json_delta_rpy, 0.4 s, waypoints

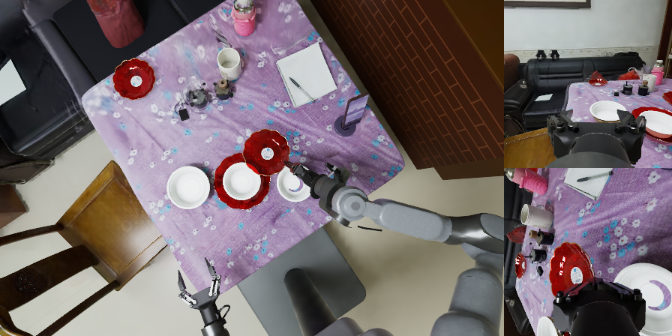R 530 -214 105, 65 17 -74, -66 -36 -66, 2. L 420 215 200, 96 -13 -26, -14 -99 1, 89. Camera 502 -59 1148, 7 -5 -100, -55 -84 0

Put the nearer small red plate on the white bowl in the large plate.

{"right": {"position": {"x": -18.8, "y": 101.8, "z": -8.5}, "rotation": {"roll": 1.0, "pitch": 1.1, "yaw": 14.8}, "grip": 0.00}}
